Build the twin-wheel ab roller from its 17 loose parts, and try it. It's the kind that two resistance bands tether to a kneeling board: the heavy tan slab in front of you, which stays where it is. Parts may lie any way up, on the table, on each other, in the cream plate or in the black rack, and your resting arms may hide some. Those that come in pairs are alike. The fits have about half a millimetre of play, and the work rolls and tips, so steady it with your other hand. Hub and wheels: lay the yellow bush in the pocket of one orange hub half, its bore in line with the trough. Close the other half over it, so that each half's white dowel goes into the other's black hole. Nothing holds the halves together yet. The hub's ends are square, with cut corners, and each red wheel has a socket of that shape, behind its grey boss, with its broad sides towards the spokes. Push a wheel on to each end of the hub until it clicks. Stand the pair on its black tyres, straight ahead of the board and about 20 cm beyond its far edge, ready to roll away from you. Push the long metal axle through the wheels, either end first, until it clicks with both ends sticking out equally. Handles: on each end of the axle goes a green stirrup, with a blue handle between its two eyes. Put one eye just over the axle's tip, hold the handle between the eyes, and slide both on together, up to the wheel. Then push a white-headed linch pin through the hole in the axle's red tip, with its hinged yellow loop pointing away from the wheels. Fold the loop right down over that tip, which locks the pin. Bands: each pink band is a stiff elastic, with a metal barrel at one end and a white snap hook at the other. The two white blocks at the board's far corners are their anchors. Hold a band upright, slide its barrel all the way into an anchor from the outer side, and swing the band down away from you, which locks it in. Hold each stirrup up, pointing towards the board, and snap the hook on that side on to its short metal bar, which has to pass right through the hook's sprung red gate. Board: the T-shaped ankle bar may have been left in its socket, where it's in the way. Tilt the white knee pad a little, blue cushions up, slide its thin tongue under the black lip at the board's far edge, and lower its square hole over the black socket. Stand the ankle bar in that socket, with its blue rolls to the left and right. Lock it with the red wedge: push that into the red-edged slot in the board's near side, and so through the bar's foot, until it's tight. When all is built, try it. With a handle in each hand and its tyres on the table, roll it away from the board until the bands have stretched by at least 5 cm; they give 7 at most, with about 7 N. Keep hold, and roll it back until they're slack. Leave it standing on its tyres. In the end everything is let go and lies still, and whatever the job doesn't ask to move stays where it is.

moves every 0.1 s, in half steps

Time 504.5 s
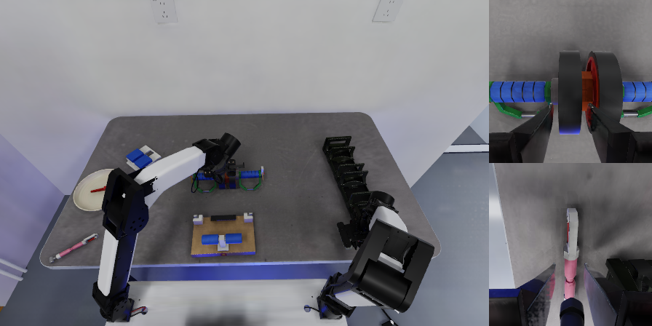C549 R594701338519597512489490599026 L475682392497588547600500505035

R509514501 L501518504
R509512501 L501518502
R507510502 L501516502
R507510502 L501514502
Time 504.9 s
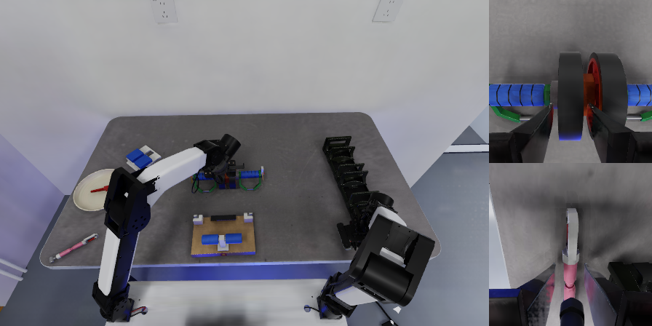C549 R595703338519597512489490599026 L475684393497588547600500506035

R506506500 L502510499
R506502498 L501508496
R504500499501500497473 L502506495498504501465
R504500499501500497473 L502506495498504501465
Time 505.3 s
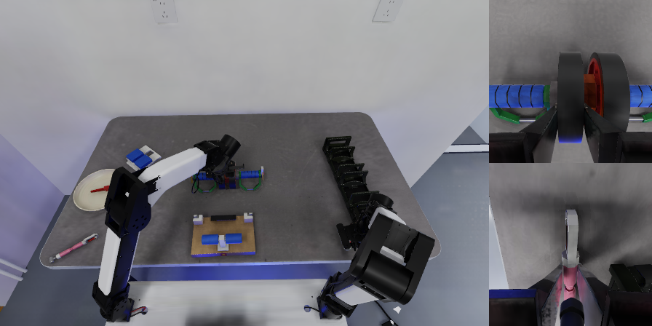C549 R595704338519597513489489599013 L475685393497588547600500505024

R504498499499500498488 L502504495498502501477
R504498499499500498488 L502504495498502501477
R504498499499500498488 L502504495498502501477
R506498500 L502504495
R506498498 L502504495
R504498499 L501504496
R504500499 L501502496
R506500498 L501502497
R506498498 L501504496
R503500497 L501504496
R506500498 L501502497
R506500498 L501502496
R506500498 L501504496
R503498497 L501504496
R506498498 L501504496
R506498498 L501502497
R506488498 L499498498
R505478496 L498494501
